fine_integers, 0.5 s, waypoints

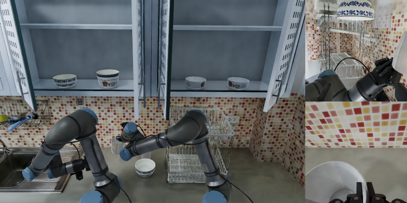R 577 214 198, 65 25 -72, 15 -97 -20, 10. L 376 340 192, 37 -93 5, 93 37 -4, 88. Camera -774 10 1057, 93 -1 -37, -1 -100 0
57716,21410,19797,-27066,-956,-10311,991,37593,33974,19155,8696,13471,-9728,8760

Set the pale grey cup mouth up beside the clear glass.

62597,19271,13470,-28268,-950,-10587,49,37594,33957,19181,8684,13470,-9741,8759
